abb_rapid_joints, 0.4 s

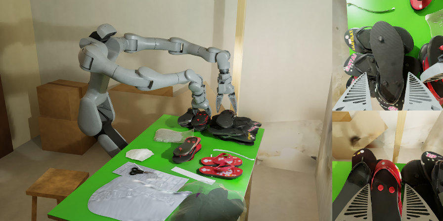R joints -3 4 -78 -58 31 -41 42, 501 300 100, 0 61 -79, 100 0 0, 87. L joints -15 39 90 -66 0 25 -77, 656 272 151, 13 0 -99, -99 3 -13, 103. Camera 965 -1667 859, -32 88 -34, 94 34 0
T_ROB_R: MoveAbsJ [-3.3,4.2,-78.5,-57.7,31.3,-41.5,42.2], vmax, fine, tool0;
T_ROB_R: g_MoveTo 87.4;
T_ROB_L: MoveAbsJ [-15.0,39.4,90.5,-65.9,0.1,24.6,-77.3], vmax, fine, tool0;
T_ROB_L: g_MoveTo 103.5;

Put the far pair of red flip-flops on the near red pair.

T_ROB_R: MoveAbsJ [-4.0,4.6,-78.7,-56.8,31.1,-40.6,42.2], vmax, fine, tool0;
T_ROB_R: g_MoveTo 89.1;
T_ROB_L: g_MoveTo 104.1;
